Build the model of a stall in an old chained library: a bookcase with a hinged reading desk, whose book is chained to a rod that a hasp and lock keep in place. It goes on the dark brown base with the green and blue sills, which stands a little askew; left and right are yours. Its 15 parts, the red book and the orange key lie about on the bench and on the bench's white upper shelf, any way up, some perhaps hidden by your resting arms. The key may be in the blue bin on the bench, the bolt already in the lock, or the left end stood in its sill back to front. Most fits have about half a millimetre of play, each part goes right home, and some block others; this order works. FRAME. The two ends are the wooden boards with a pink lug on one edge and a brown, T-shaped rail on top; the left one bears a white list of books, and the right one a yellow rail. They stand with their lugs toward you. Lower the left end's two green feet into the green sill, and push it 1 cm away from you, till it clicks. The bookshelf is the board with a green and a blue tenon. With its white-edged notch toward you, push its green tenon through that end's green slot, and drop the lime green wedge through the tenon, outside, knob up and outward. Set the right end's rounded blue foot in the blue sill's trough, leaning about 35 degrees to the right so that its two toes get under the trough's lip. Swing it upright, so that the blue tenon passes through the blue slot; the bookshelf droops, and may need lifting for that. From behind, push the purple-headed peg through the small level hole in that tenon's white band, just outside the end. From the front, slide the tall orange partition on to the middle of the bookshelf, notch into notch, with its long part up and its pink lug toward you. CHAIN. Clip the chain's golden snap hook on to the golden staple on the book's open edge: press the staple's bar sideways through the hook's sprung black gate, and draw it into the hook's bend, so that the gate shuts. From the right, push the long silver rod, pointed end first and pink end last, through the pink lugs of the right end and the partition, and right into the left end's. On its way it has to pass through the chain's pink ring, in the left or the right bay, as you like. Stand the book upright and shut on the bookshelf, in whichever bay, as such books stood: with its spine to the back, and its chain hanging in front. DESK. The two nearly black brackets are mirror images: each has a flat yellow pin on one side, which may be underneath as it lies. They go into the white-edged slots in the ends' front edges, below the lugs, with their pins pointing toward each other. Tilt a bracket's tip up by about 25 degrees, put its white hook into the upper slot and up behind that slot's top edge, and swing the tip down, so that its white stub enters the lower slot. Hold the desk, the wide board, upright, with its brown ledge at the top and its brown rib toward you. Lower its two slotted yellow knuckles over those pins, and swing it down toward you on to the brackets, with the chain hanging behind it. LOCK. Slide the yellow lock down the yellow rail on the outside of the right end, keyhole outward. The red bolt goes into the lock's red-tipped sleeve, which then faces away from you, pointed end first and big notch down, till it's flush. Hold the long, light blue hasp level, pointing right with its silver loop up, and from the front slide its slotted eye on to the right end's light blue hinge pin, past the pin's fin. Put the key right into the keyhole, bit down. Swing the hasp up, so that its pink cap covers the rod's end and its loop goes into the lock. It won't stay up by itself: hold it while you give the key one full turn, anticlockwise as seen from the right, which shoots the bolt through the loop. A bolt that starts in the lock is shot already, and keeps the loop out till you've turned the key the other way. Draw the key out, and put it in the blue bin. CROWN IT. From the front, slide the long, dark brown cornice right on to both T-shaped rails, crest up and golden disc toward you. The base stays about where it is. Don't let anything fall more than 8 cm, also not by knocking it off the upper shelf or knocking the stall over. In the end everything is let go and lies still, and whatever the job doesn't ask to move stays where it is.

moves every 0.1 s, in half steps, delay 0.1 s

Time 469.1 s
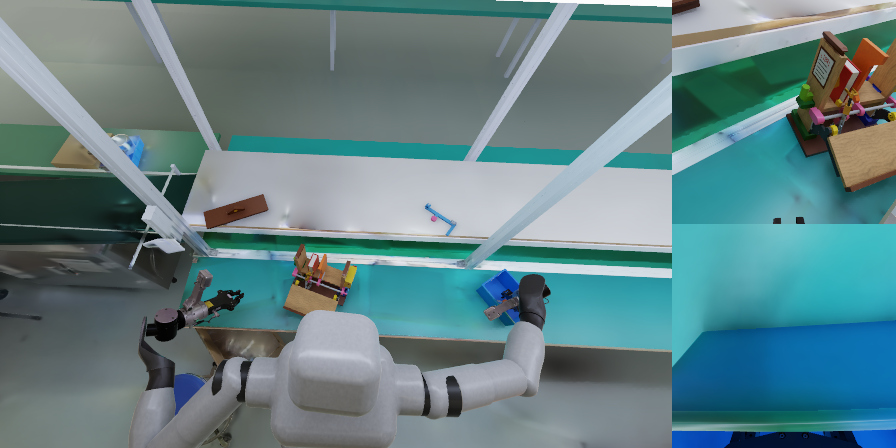C561 R683797325524597511458500591042e620711259 L412761325559562552575482436014e389715213

R500506502
R498508500
R500508500
R500508502
R500506502
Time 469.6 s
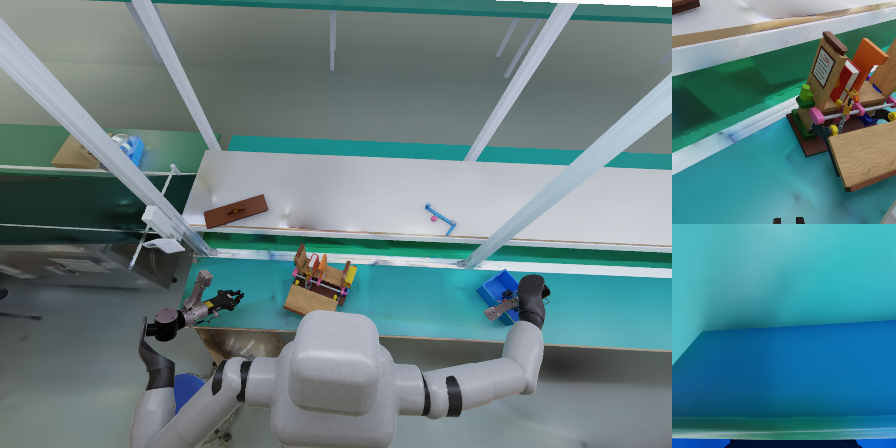C561 R683799325524596511458500591042e620712260 L412761325559562552575482436014e389715213

R498504502
hold
hold
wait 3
R500502500500500500460
R500502500500500500460
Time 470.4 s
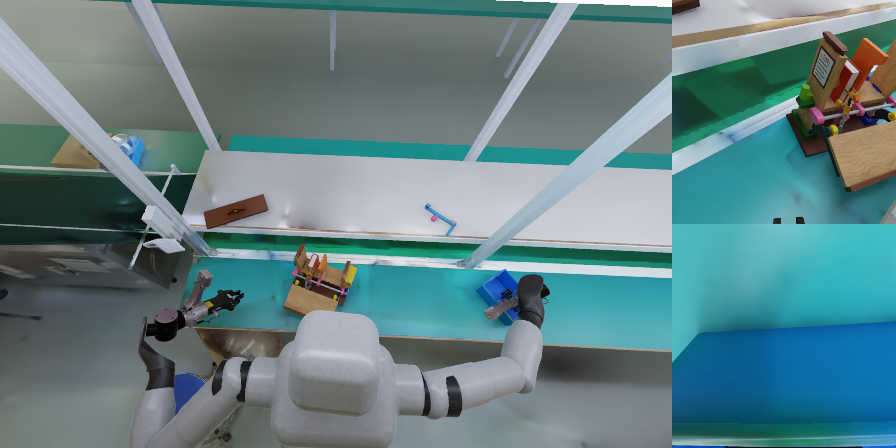C561 R683799325524596511458500591036e619712261 L412761325559562552575482436014e389715213

R500500500500500500471
R500500500500500500471
R500500500500500500471
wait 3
R498488498
R496478498
R500470498
R500468496
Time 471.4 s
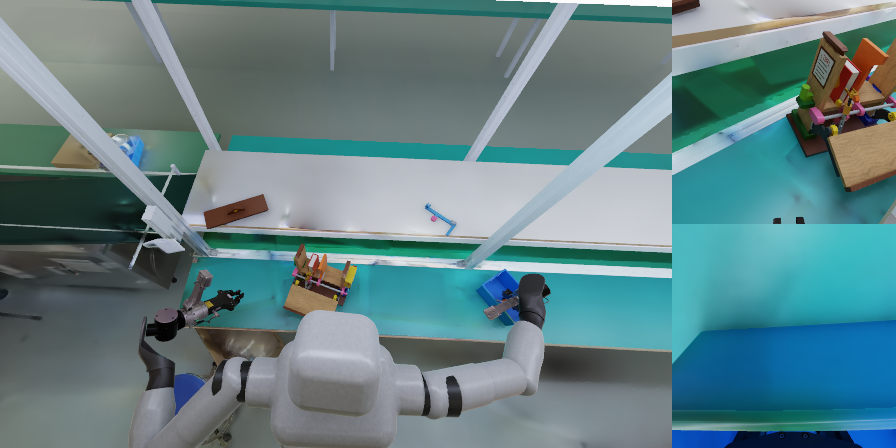C561 R682797325523597511457500591029e620711259 L412761325559562552575482436014e389715213

R500468496
R502468496
R502478498
R502478498
R498474496
